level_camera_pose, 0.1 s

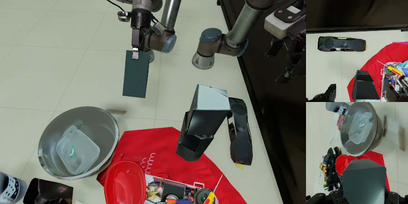R -62 436 535, -11 70 -71, 10 72 69, 64. L 293 280 306, 0 100 0, -15 0 -99, 87. Camera 781, 0 80 59, 100 0 0
R484609384489570429510572569064 L573570327500600500485500401087

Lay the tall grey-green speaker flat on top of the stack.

R497598375489552415506586551024 L573570327500600500485500401088
